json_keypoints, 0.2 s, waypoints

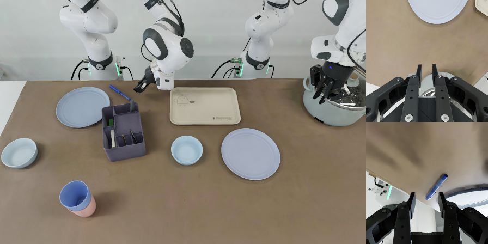R 259 -189 64, -22 -60 -77, 92 -40 5, 41. L 529 424 290, -1 7 -100, -90 -44 -2, 21. Camera 1041 -33 886, -58 3 -81, 3 100 2
{"right": {"points": [284.6, -117.8, 156.8, 230.9, -177.0, 62.3, 286.6, -201.4, 65.5]}, "left": {"points": [530.0, 415.9, 410.0, 510.4, 415.3, 289.9, 547.5, 433.3, 290.8]}}

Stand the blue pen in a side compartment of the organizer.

{"right": {"points": [294.1, -99.0, 139.7, 229.6, -155.8, 50.5, 283.6, -184.1, 50.3]}, "left": {"points": [530.0, 415.5, 410.0, 510.4, 415.3, 289.9, 547.4, 433.3, 290.8]}}
